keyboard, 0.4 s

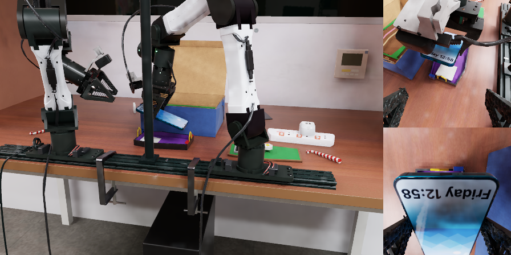R -106 267 989, -16 98 6, 23 -3 97, 76. L -236 212 967, 83 54 10, 11 1 -99, 87. Camera 367, 0 31 95, 100 -1 0

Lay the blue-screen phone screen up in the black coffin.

R> f1 x41 L> d1 r2 s1
